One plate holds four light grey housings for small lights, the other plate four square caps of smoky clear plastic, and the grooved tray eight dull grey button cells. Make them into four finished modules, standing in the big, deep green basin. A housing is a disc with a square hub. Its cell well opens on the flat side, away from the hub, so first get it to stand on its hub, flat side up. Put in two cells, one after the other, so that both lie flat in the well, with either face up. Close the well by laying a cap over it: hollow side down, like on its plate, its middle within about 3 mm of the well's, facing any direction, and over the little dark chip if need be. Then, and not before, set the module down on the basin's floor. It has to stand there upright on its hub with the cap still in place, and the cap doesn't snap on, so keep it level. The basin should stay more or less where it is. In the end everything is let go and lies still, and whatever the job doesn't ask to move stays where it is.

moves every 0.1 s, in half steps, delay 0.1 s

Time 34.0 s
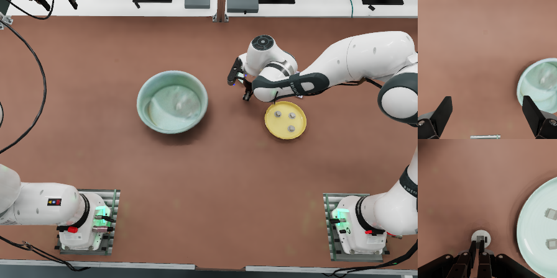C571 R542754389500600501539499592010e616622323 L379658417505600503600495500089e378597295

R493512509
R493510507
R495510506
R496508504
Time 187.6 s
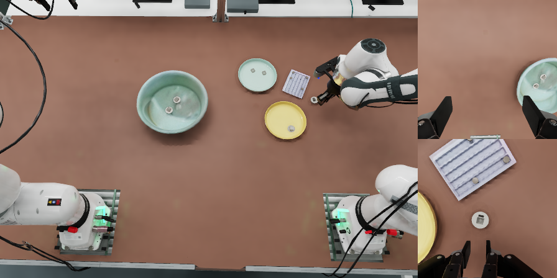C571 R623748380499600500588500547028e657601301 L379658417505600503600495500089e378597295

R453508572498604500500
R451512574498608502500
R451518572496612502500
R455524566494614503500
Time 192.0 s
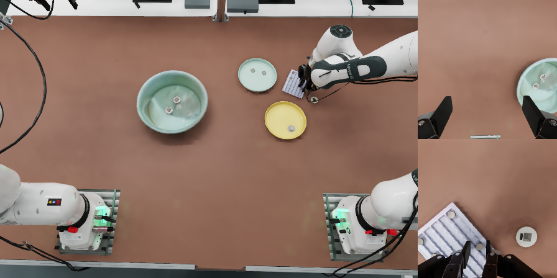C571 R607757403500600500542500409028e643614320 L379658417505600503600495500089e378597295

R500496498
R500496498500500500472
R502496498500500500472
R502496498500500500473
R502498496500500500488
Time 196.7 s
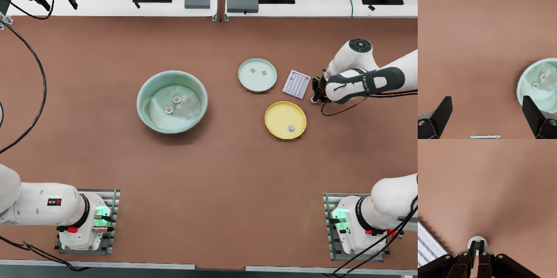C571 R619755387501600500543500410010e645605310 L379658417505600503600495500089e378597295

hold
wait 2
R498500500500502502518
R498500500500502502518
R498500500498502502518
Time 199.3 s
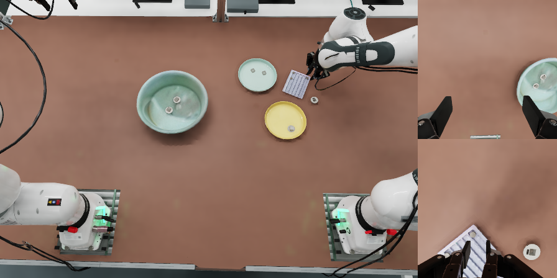C571 R614749414498600499542500409028e645614321 L379658417505600503600495500089e378597295

R506528521
R507528515503500494500
R507524515503498494500
R506520517505498494500
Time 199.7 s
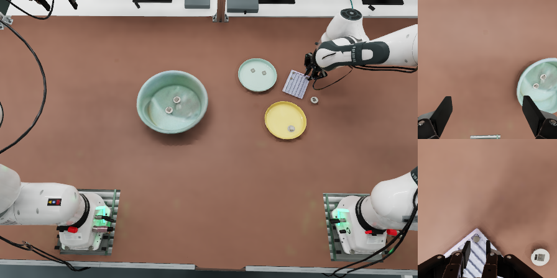C571 R614754415498600498541499409028e645618324 L379658417505600503600495500089e378597295

R506514519505498494500
R508512521505498494500
R508508521505498494500
R508506521507498495500
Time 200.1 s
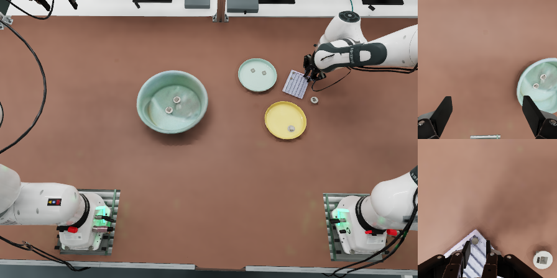C571 R613756415498600497541499409028e645619325 L379658417505600503600495500089e378597295

R508504519507498495500
R508502519507498495500
R508502517505498492500
R508502517505498492500
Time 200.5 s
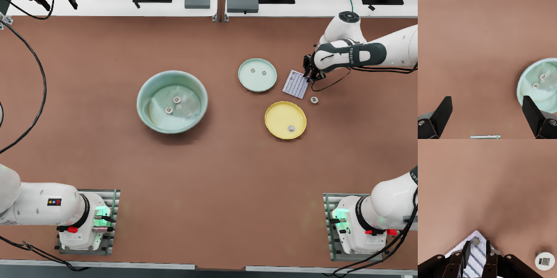C571 R613756415497600498541499409028e645619325 L379658417505600503600495500089e378597295

R508502517505498492500
R510502517505498494500
R510500517505498494500
R510500517505500494500
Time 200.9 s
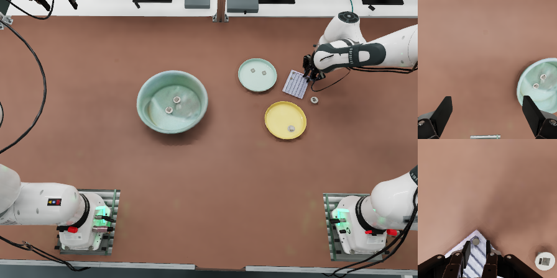C571 R613756415498600498542499409028e644619325 L379658417505600503600495500089e378597295

R510500517505498494500
R510500517505498494500
R510500517505498494500
R510500517505498494500
R510500517505498494500
R507502515505500494500
R503502510
R499502506
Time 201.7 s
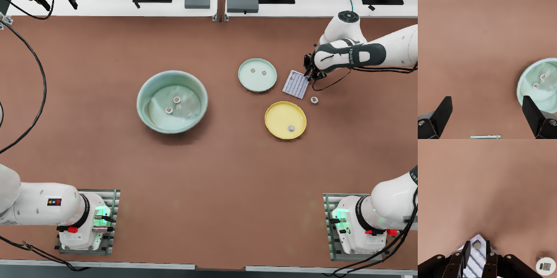C571 R615756417499600499543499410028e644620326 L379658417505600503600495500089e378597295

R498502504
hold
hold
hold
hold
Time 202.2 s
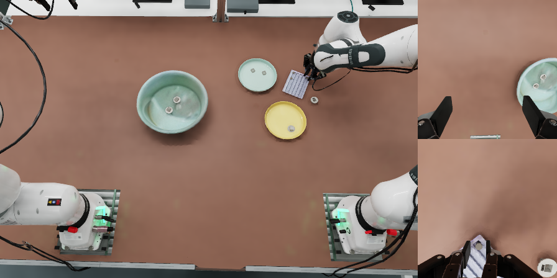C571 R615756417500600499543500410028e644620326 L379658417505600503600495500089e378597295

R500502502
hold
hold
hold
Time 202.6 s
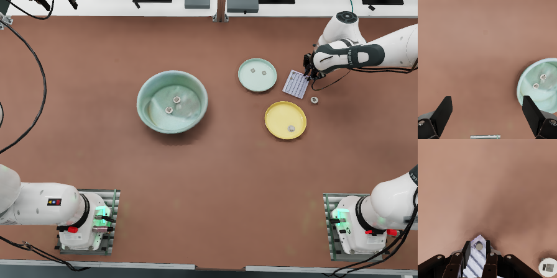C571 R614757418500600500542500409028e644620326 L379658417505600503600495500089e378597295

hold
R500500500500500500472
R500500500500500500472
R500500500500500500473
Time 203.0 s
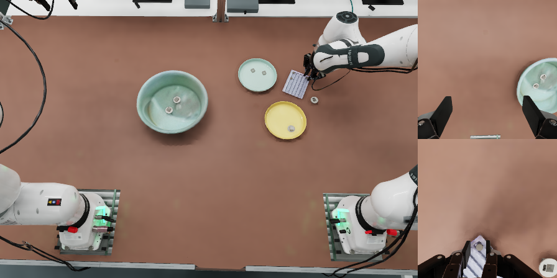C571 R615757418500600500542500409020e644620326 L379658417505600503600495500089e378597295

R500500500500500500487
R500500500500500500490
R500500500500500500490
R500500500500500500490
hold
R498500500
R500500500
R500500500
R500482498
R500462496
R503454454
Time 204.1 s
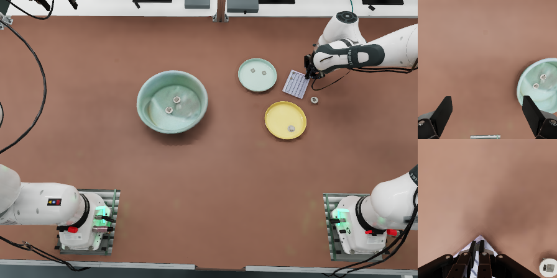C571 R615756418500600500542500409010e644620325 L379658417505600503600495500089e378597295

R503446410
R506452362
R507460330
R511468326
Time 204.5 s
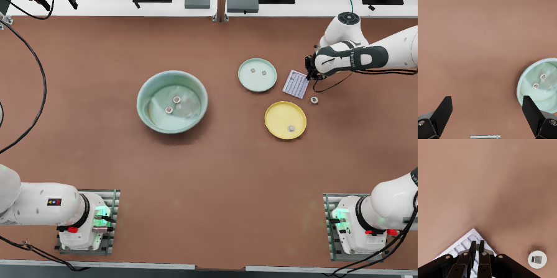C571 R614753411501600501543500410010e643615321 L379658417505600503600495500089e378597295

R516474335
R515484367
R514492397
R509492431
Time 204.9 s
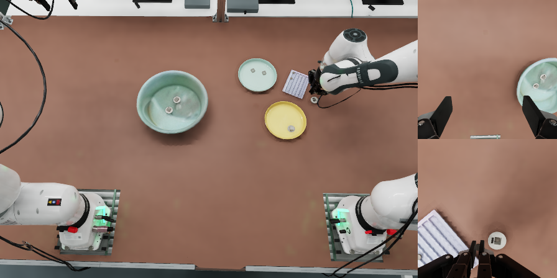C571 R615752393502600500543500410010e642606311 L379658417505600503600495500089e378597295

R506492454
R505488468
R505486474
R504484476
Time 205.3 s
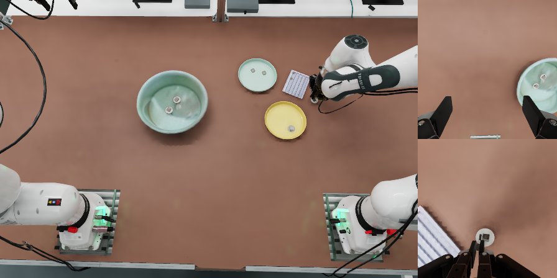C571 R616753389502600500543500410010e642604309 L379658417505600503600495500089e378597295

R504484476
R504484476
R502484476
R502484476
R504486478
R504488480
R502490480
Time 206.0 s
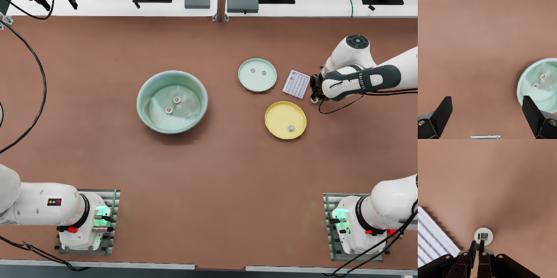C571 R616752388501600500542500409010e642604308 L379658417505600503600495500089e378597295

R502490482
R502490482
R502490482
R502490482
R502490482
R502490484
R503490486
R503492490
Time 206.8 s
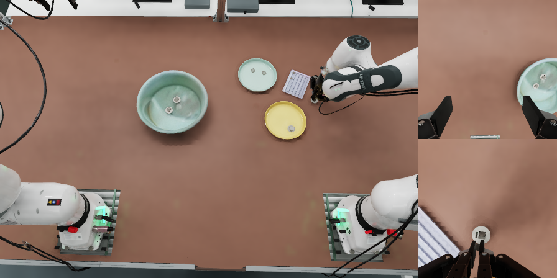C571 R616752387501600500541500409010e642603307 L379658417505600503600495500089e378597295

R503494494
R500498496
R500498496
hold
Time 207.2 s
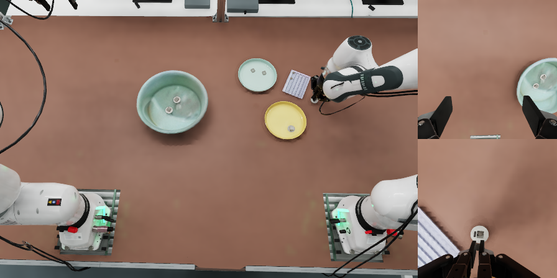C571 R616751386501600500541500409010e642602306 L379658417505600503600495500089e378597295

hold
R506504499
R512510501
R518516506
R521520508
R517522508
R511524507
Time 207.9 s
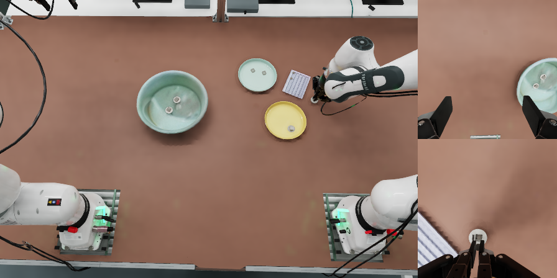C571 R618751386501600500541500409010e643602306 L379658417505600503600495500089e378597295

R505524507
R501524506
R501524506
R501522506
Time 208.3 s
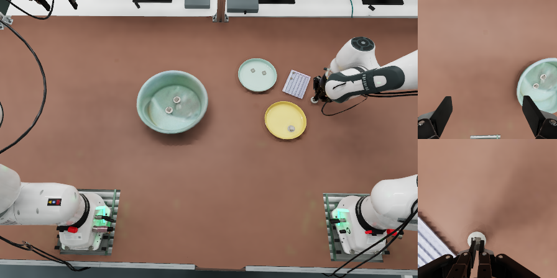C571 R619752386501600500541500409010e643603307 L379658417505600503600495500089e378597295

R503522506
R503520508
R503520508
R503520508
R501520508
R501520508
R501518508
R501516508
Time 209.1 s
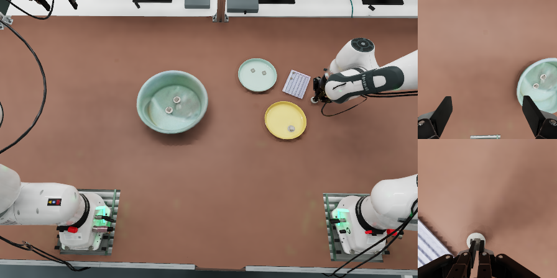C571 R619753386500600500541500409010e643603307 L379658417505600503600495500089e378597295

R501512508
R501510510
R499508510
R499506510
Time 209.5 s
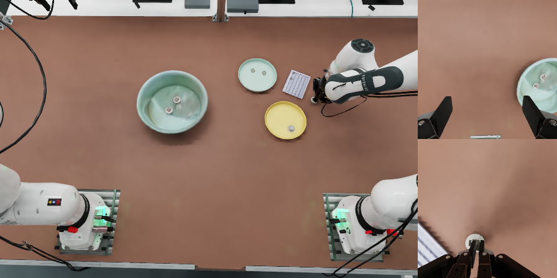C571 R619754386500600500541500409010e643604308 L379658417505600503600495500089e378597295

R499506510
R499506510
R499506510
R499506510
R499506510
R499506508
R500504504
hold
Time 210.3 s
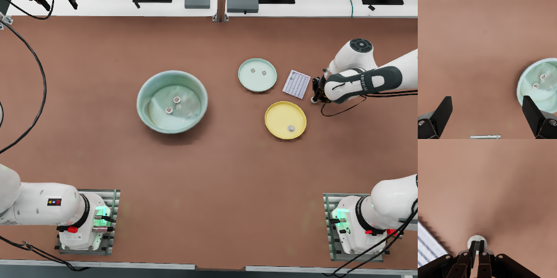C571 R619755387500600500542500409010e643604309 L379658417505600503600495500089e378597295

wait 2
R500496498
R500496498
R500496498
R500496498
R500496498
R500496498
R500496498
R502496498
R502496498
R502496498500500500518
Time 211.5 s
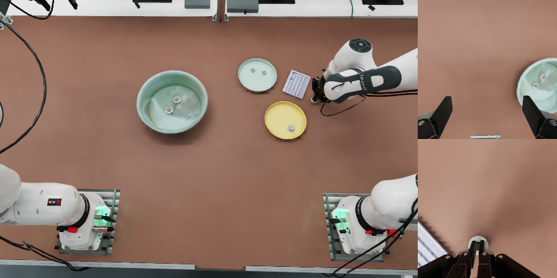C571 R619755387500600500542500409010e643605310 L379658417505600503600495500089e378597295

R502496498500500500518
R502496498500500500518
R502496498500500500510
R502496498
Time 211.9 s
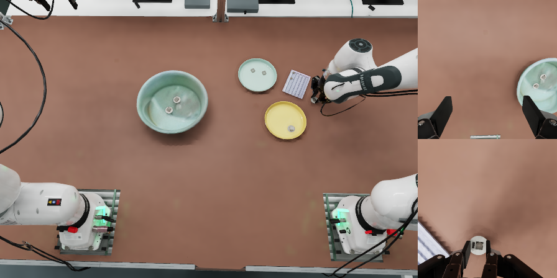C571 R619755387500600500542500409028e643605310 L379658417505600503600495500089e378597295

R502496498
R502496498
R502496498
R502496498
R500498496
R500498496
R498478498498486500500
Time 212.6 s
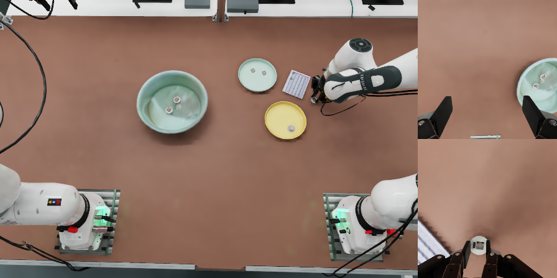C571 R619755388500600500542500409028e643604309 L379658417505600503600495500089e378597295

R494458499498470500500
R455452528498448500500
R416452554500436502500
R373470582498422502500
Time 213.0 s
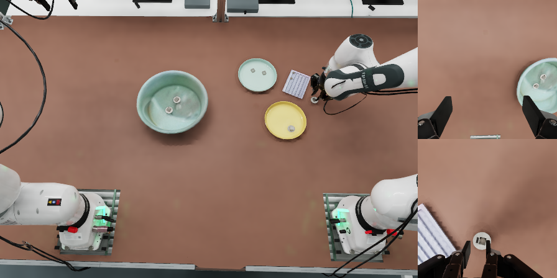C571 R617750389501600501556500417028e643604308 L379658417505600503600495500089e378597295

R348490600498414502500
R332514614496406502505
R325532623496404504505
R331542624494404503505
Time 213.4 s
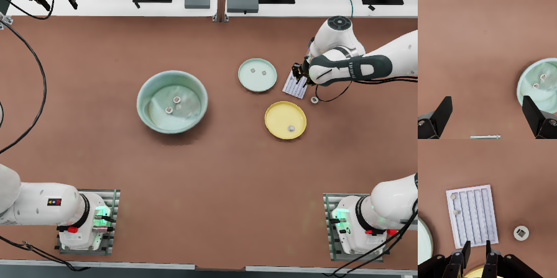C571 R597742401502600502586499449031e639607313 L379658417505600503600495500089e378597295

R339544625494404503500
R358546613494410503500
R376546600494416503500
R408554577496428504500
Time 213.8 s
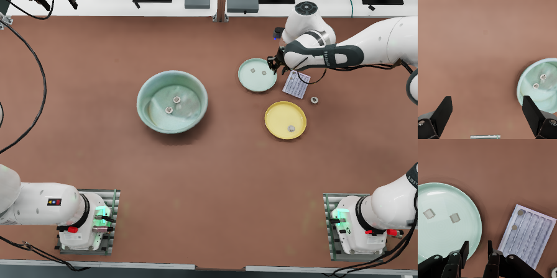C571 R574744416502600502600498496033e633621326 L379658417505600503600495500089e378597295

R436562556496436504500
R462556536496458504500
R480544520496476502500
R487532513498490502500
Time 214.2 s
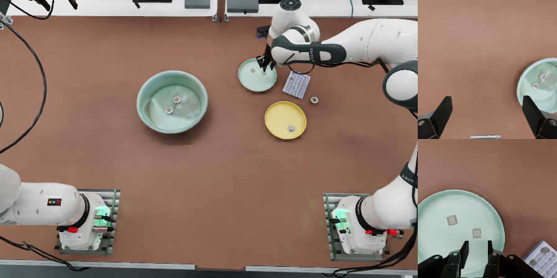C571 R566749423501600501597499525033e629632333 L379658417505600503600495500089e378597295

R489522507498494502500
R488518503
R488520503
R490522501
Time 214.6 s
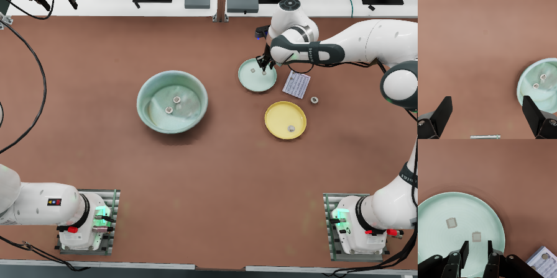C571 R566749425501600501596499527033e628634334 L379658417505600503600495500089e378597295

R490522501
R490522501
R490522501
R490522501
R490522501
R492522501
R492518503
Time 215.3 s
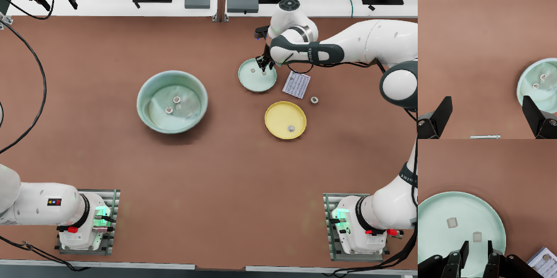C571 R565750424500600501596499528033e628635334 L379658417505600503600495500089e378597295

R496510504
R498504502
hold
hold
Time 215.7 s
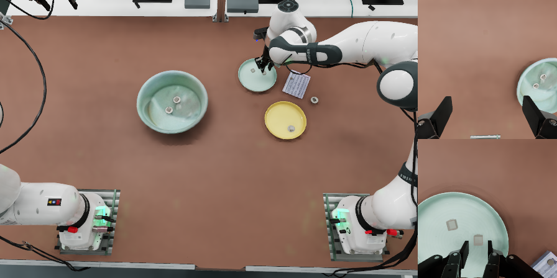C571 R565752425500600500596500528033e628637335 L379658417505600503600495500089e378597295

hold
R498508500500496500500
R496516500
R496524500
R496530502
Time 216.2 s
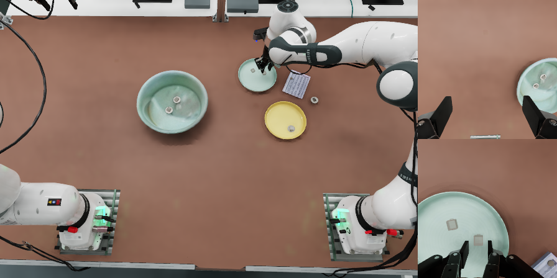C571 R564753424500600500596500530033e628637335 L379658417505600503600495500089e378597295

R496528504
R497524506
R497518508
R497512508
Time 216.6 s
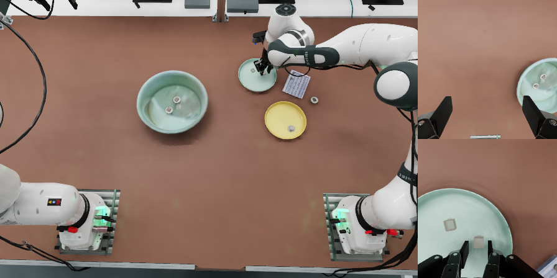C571 R564757423500600499595500530033e628639336 L379658417505600503600495500089e378597295

R497508510
R497504510
R499504510
R499504508
R499504508
R499504508
R499504508
R499504508
R499504508
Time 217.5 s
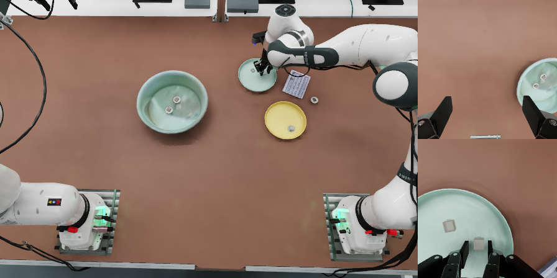C571 R564757424500600499595500530033e628640336 L379658417505600503600495500089e378597295

R499504506
R500504504
hold
hold
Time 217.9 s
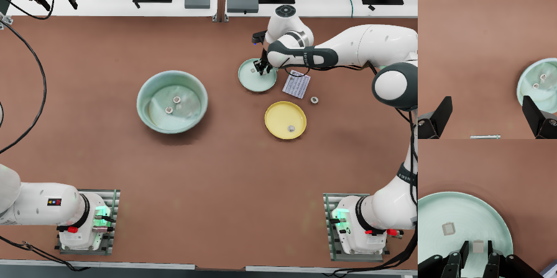C571 R564758425500600500595500530033e627640337 L379658417505600503600495500089e378597295

hold
hold
R500500498500498500471
R500500498500498500471
R500500498500498500471
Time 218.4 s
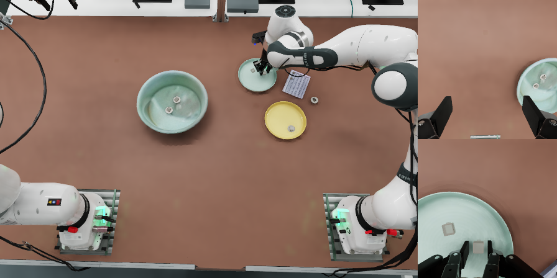C571 R564758425500600500595500530025e627640337 L379658417505600503600495500089e378597295

R500500498500500500487
R500500498500500500489
R500500498500500500489
R500500498500500500489
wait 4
R502480498
R502460496
R530438477
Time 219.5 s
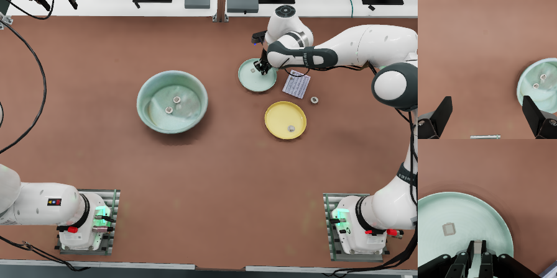C571 R564758425500600500595500531016e627639336 L379658417505600503600495500089e378597295

R557418455
R600422419
R634434389
R656456365
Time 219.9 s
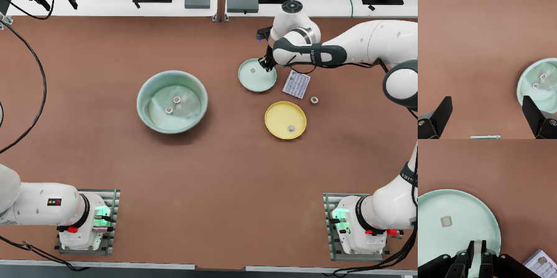C571 R570750424500600502595499531016e631632333 L379658417505600503600495500089e378597295

R663472351
R664482345
R658484345
R647484352
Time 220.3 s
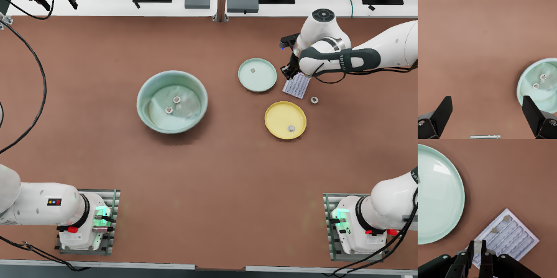C571 R593748409500600501595500532016e643616322 L379658417505600503600495500089e378597295

R638482361
R618486379
R603492394
R570504418
